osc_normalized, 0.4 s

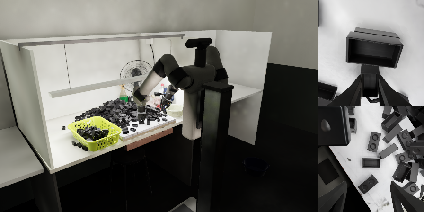R 460 -142 101, 23 36 -90, 84 -53 0, 58. L 507 22 15, -1 0 -100, -86 52 1, 21. Camera -848 990 753, 72 -60 -34, -64 -77 0

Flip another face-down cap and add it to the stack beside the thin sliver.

[0.001, 0.000, 0.002, 0.000, 0.000, 0.000, -0.30, 0.001, 0.021, 0.129, 0.000, 0.000, 0.000, 0.66]
